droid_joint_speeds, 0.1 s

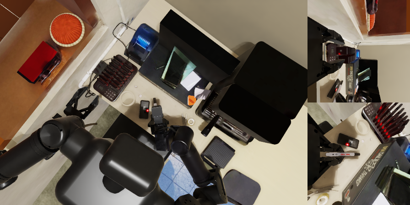R joints -22 -32 59 -128 -90 67 -66, 236 22 20, 30 31 -90, 72 -69 0, 15. L joints 75 20 4 -104 19 -60 2, 126 340 118, 99 2 -14, 2 -100 0, 66. Camera 212 23 1182, 6 4 -100, 62 -79 0

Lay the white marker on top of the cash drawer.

[-0.03, 0.01, -0.02, -0.03, -0.08, 0.01, -0.06, 0.98, 0.00, 0.00, 0.00, 0.00, 0.00, 0.00, 0.00, 0.36]
